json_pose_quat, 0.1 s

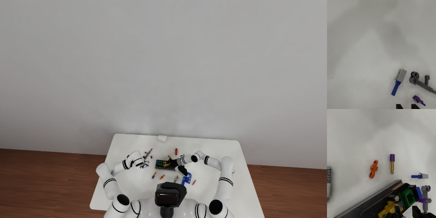R 349 -8 146, 10 58 -81, 39 73 57, 24. L 338 210 167, 19 -5 -98, 98 -4 20, 21. Camera -51 22 1338, 66 3 -75, 4 -100 0
{"right": {"position": [0.349, -0.008, 0.146], "rotation": [0.017, -0.204, -0.929, -0.309], "gripper": 0.024}, "left": {"position": [0.338, 0.210, 0.167], "rotation": [0.086, 0.720, 0.687, 0.053], "gripper": 0.021}}

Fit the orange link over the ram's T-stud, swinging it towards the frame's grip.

{"right": {"position": [0.340, -0.002, 0.141], "rotation": [0.031, -0.245, -0.936, -0.252], "gripper": 0.025}, "left": {"position": [0.333, 0.231, 0.173], "rotation": [0.090, 0.717, 0.688, 0.061], "gripper": 0.020}}
